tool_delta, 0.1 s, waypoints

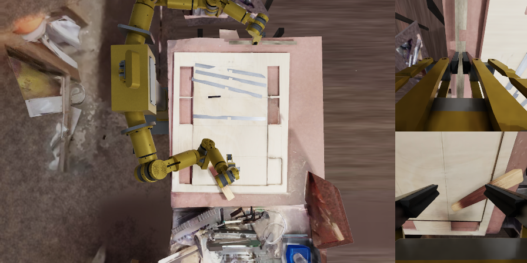R 150 1897 -146, -1 100 0, 2 0 -100, 91. L 317 1971 633, 4 100 0, -1 0 -100, 8. Camera 2025, -2 100 4, 100 2 0

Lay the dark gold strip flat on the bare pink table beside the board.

R500501500500500500500 L501501509500500500494
